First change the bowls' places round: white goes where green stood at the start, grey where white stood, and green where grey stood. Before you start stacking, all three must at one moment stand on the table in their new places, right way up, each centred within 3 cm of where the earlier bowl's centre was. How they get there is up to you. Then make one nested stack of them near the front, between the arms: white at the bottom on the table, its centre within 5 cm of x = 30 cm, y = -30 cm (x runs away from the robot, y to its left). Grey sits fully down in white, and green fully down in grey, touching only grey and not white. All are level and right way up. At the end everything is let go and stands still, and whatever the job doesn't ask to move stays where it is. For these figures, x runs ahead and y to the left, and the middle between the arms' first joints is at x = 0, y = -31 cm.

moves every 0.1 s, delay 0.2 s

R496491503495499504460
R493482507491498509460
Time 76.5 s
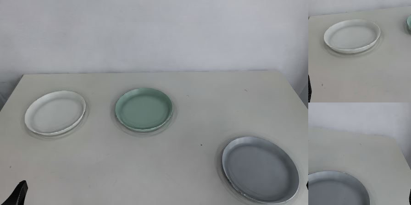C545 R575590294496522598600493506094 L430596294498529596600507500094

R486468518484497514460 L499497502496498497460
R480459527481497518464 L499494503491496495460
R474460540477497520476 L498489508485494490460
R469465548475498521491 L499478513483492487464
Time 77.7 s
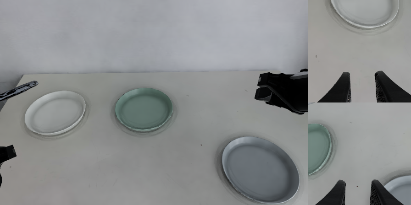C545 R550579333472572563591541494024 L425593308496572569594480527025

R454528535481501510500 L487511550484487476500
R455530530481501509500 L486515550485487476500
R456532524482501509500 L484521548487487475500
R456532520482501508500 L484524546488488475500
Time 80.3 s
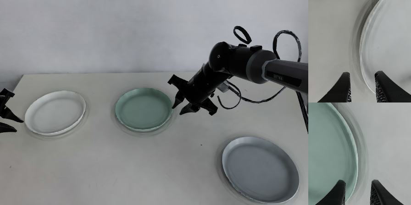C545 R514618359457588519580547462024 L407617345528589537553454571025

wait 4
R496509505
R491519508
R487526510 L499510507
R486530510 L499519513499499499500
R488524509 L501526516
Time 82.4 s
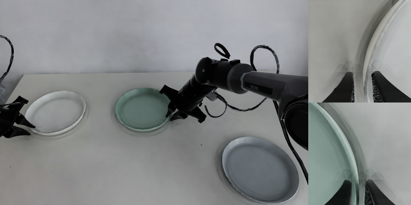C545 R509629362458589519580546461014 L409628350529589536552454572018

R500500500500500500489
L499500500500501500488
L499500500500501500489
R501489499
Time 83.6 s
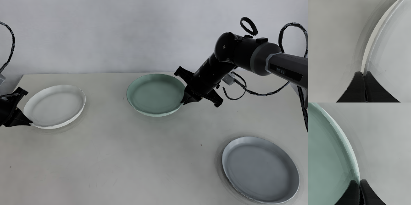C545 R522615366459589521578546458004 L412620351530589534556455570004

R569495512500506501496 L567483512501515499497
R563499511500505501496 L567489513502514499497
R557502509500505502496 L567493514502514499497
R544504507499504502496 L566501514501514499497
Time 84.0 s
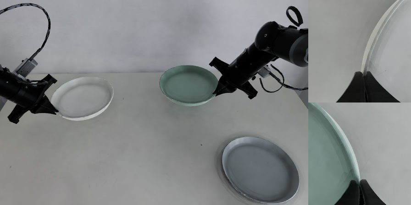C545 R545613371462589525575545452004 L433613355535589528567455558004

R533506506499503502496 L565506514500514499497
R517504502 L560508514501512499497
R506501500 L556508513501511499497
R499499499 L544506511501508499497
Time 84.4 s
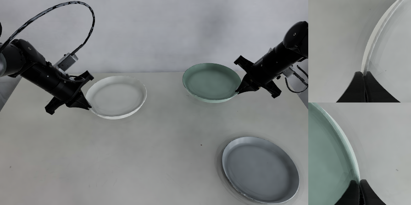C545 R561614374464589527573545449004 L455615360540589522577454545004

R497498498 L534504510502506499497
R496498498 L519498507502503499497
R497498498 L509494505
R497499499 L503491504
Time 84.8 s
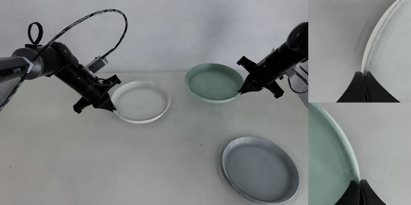C545 R562614375464589527573545449004 L470620362543589516581455536004

R498499499 L501490504
L500491504
L500491504
L501491503
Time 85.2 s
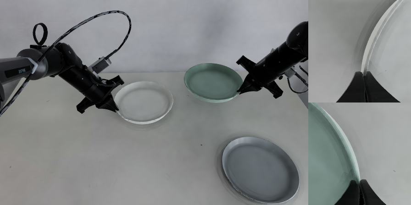C545 R561614374462589526572546448004 L471621363543589516582455535004

L501492502
L501493501
L501494501
L501496501
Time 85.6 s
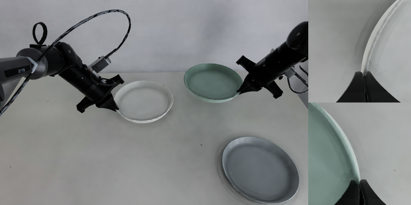C545 R561614374462589526572546448004 L471620363543589516581454536003

hold
hold
hold
L500506498
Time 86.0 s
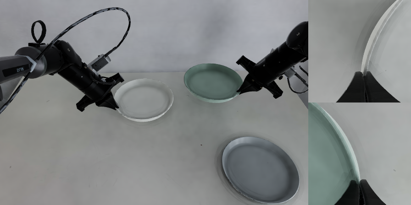C545 R561614374462589526572546448004 L471619363543589517581454535003

L499513496
L499519496
L498523498
L498521500
L498521500
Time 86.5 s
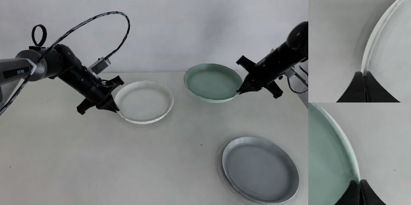C545 R561614374462589526572546448004 L471621362544588517581453536003

L498521499
L498520499
L498517499
L498514498
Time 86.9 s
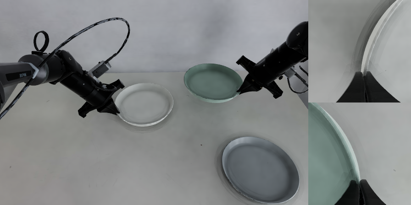C545 R561614374462589526572546448004 L471624362544588518580452536003

L498511498
L498511498
L498511498499500502515
L498511498499500502515
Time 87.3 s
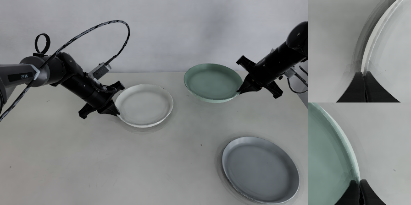C545 R561614374462589526572546448004 L471625363544588518580452536003

L498509498499500501511
L498507498
L493494496
L489482494
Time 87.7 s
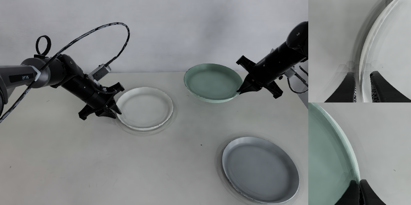C545 R561614374462589526572546448004 L471627363543588518580453536017

L506470488500503501500
L521460484500506501500
L542467479499509501507
L559475477499511500507
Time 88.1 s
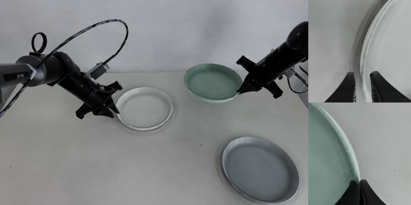C545 R561614374462589526572546448004 L470623361543588518581453535017

L566484475499512500500
L566488473500511500500
L564491471500510500500
L562495469500510501500
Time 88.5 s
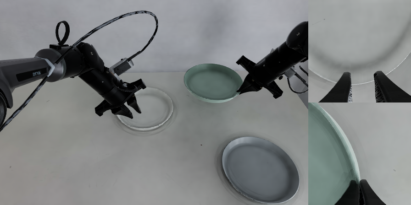C545 R561614374462589526572546448004 L488617354545589511585454525023

L560497468501509500500
L559499466501509500500
L557501465501509500500
L557501464502509499500
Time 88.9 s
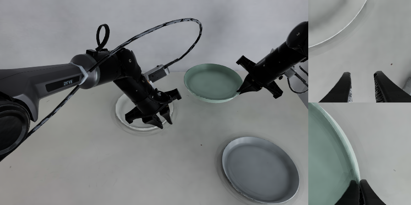C545 R561614374462589526572546448004 L509616342545589505588455515023

L552502464502508499500
L548502465503507498500
L538500472503505498500
L530499478503504498500
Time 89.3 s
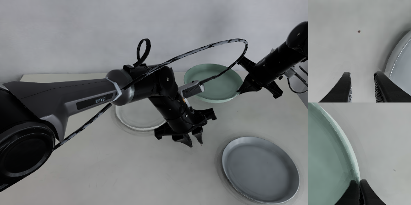C545 R561614374462589526572546448004 L527618329545589499589455505023

L518497490503502499500
L509495499
L505494504503499499500
L503494506503499499500
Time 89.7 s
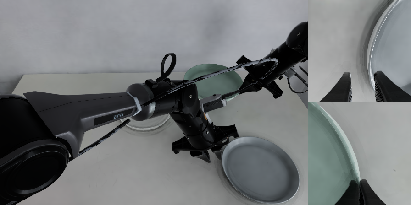C545 R561614374462589526572546448004 L535620321546589497589454500023

L503494506503499498500
L504494506503499498500
L503495505
L502495503
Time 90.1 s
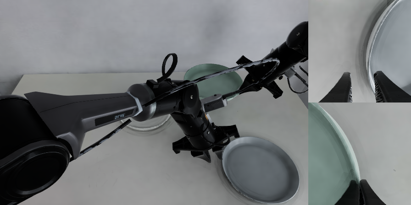C545 R561614374462589526572546448004 L535620321546589498589454500023

L501497501
L500498500
L501498500
L500498500
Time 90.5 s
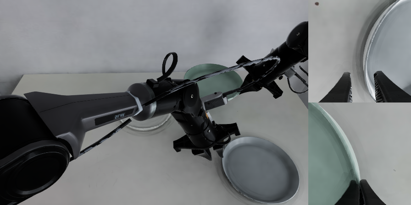C545 R561614374462589526572546448004 L536619322546589499589454500023

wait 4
L507507497
L514516494500501500500
L517523495
L516529497
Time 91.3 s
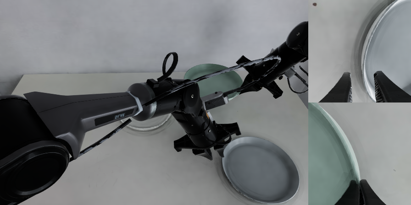C545 R561614374462589526572546448004 L537619322547588500588453499023

L511526499
L508521501
L505512501
L503507501
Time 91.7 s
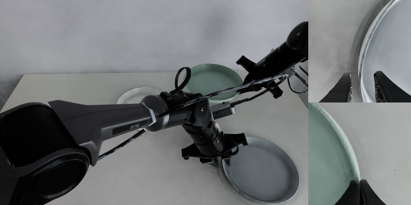C545 R561614374462589526572546448004 L541626320547589499588453498023

L502504500499500500495
L502504500499500500495
L502504500
L501505499
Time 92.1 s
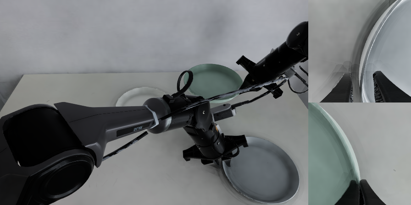C545 R561614374462589526572546448004 L542627321547588500588453498021

L500504498499500501495
L500502498499500501495
L500501499499500500493
L500500499499500500495
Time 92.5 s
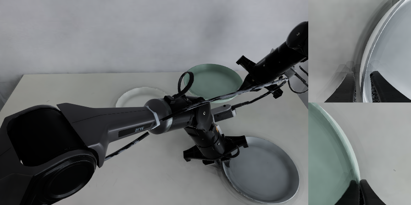C545 R561614374462589526572546448004 L542628321546589499589454498016

L499501499499500501487
L499501500500500501489
hold
hold
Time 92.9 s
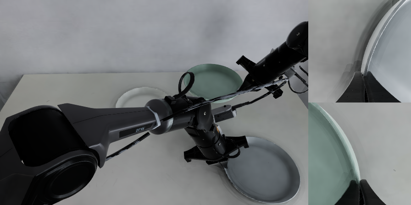C545 R561614374462589526572546448004 L543628320547589499589453499004

L499489500
L499478500
L486466503500497500496
L473455506501495499496
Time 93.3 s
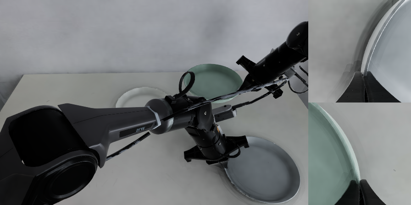C545 R561614374462589526572546448004 L542628320546589498589454499004

L455457512501491499496
L440467517501488499496
L431480519501486500496
L430487519501486500496
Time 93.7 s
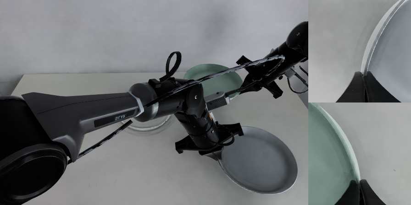C545 R561614374462589526572546448004 L534616321545589500589455504004

L432489519501486499496
L433490518501487499496
L433493518501486499496
L433495518501486499496
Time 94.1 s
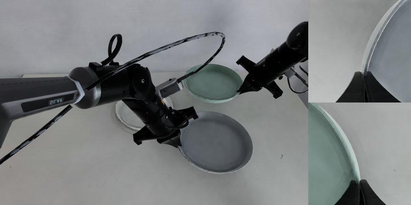C545 R561614374462589526572546448004 L510611326544590507588456518004

R503498490 L432498518501486499496
R506496480 L431500518501486500496
R510493464500501500496 L431502517501486500496
R514488455 L431504516500486500496
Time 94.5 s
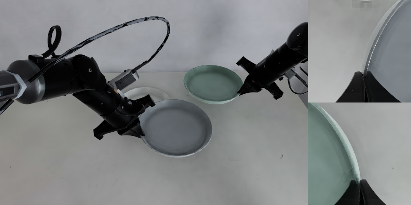C545 R561615372462589525572545448004 L488608331543589514584455531004

R516489447502503500496 L431507515499486500496
R517493443501503500496 L432509514498487499496
R517499441 L432511513498487499496
R517503441500502499496 L433512512498487499496
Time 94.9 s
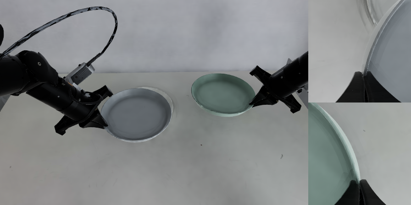C545 R566611356462589525571545447004 L466607337539589523578454544004

R516508440 L433515512497487499496
R516512440499502500496 L433518513496486498496
R516517440 L434521513496486498496
R516521440498502500496 L434521515497486498496
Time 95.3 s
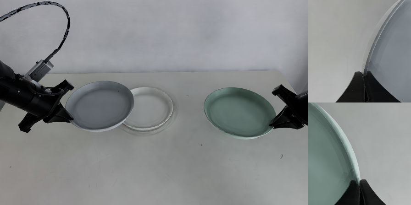C545 R571609336463589527570546446004 L443608342535589530570454555004

R514523444497502500496 L438520515498487498496
R512524448497501500496 L441521515498488497496
R509523458496501501496 L452519512498490497496
R506521465496500502496 L462517509498492497496
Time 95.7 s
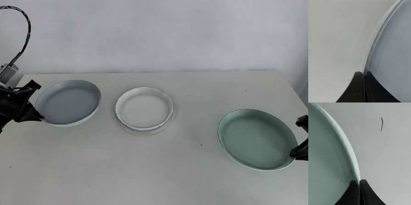C545 R577613317464589529569546444004 L421612348529589535560455565004

R502517478496500502496 L479513504498495497496
R499513487496499502496 L491509501498498497496
R497511493496499502496 L498507500499500497496
R497511495495500503496 L500506499499500497496
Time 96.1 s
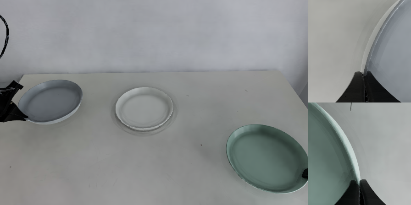C545 R580615308466589531569546444004 L410616351526589537555455571004

R496511494495500503496 L500506499498500497496
R496512494494500503496 L500506498498499497496
R497511495495500503496 L500505498
R497508496496500502496 L500503498
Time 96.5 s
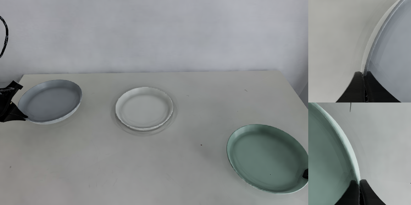C545 R580616308466589531569546444004 L409616351527589537554454570004

R498505497497500502496 L501502499
R499502499 L501501499
hold
hold
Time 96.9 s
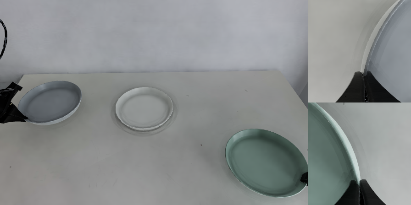C545 R579618307464589528568545443004 L409617351528589536553454571004

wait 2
R499506501
R498513501
R499517501
R500519501
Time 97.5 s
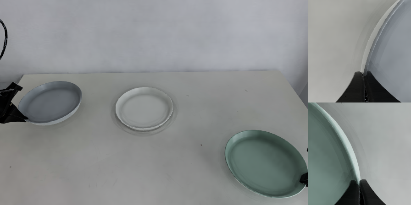C545 R579619307464589527568545442004 L409617351528589536553454571004

R500516501
R500514500
R500511500
R499510499
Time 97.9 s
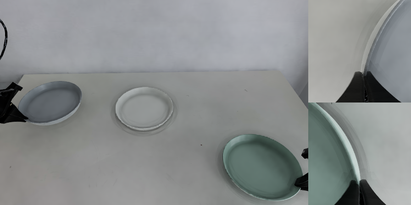C545 R579624307463589527567546441004 L409617351528589536553454571004

R499506499
R499504498
R499502498
R499501498
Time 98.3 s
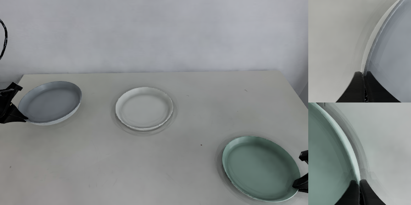C545 R579627307464589528567546441004 L409617351528589536553454571004

R499502498501498499514
R499502498501498499514
R499501498500498499511
hold
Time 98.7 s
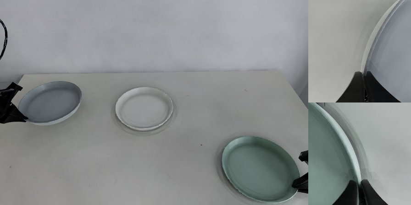C545 R579627307464589528567546442011 L409617351528589536553454571004

R505489495
R509478492
R508468511500498499500
R506464531500496499500
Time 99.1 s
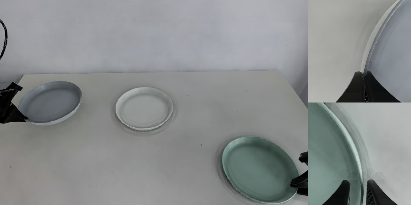C545 R579626306464589527568545442017 L409617351528589536553454571004

R494472551500495499506 L502508498
R482484560499493499506 L504515496
R470493561499494500500 L504521497
R464495561500495499500 L502523500
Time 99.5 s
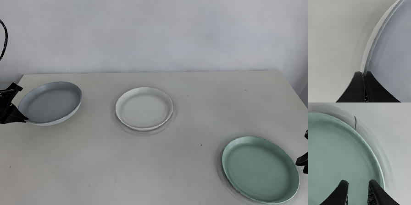C545 R580617317464590526571544446021 L410618350529589536553454571004

R457494558501495499500 L500520502
R453493556502495499500 L500516502
R448492551503496500500 L500512501
R444491548504496500500 L500510501
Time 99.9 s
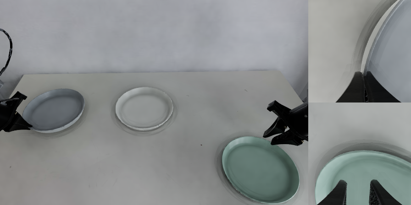C545 R568618336462590521575543450022 L410624349529589536552454572004

R440490542504497500500 L501507501
R437489539505497501500 L501505501
R434487533505497501500 L501503500
R433485530506497502500 L501502500
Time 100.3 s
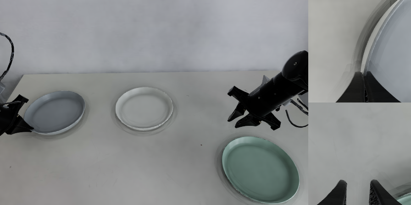C545 R549620350461590518578543454022 L410627350528589536552454572004

R434483524506497502500 L501502500500501501514
R436482520507497502500 L501502500500501501514
R447480515507498502500 L500502500500500500511
R456478513507499503500
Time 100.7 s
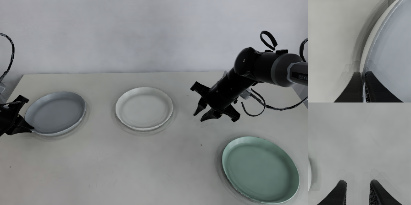C545 R527623357460590515580543458022 L410627350528589536553454571011

R474475511507500503500
R488474511507501502500
R497473511508501502500
R499472511508501502500
